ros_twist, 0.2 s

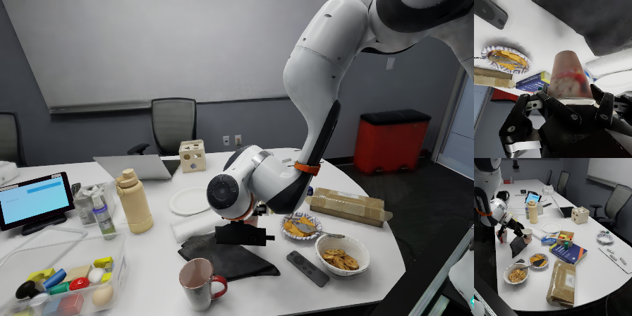R 533 241 138, 49 -50 -71, 70 72 -2, 83. Camera 18 590 630, 77 -48 -42, -56 -83 -7

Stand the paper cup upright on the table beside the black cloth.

twist: {linear: {x: 0.018, y: -0.048, z: -0.062}, angular: {x: 0.00, y: 0.00, z: 0.00}}
gripper: {position: 0.083}
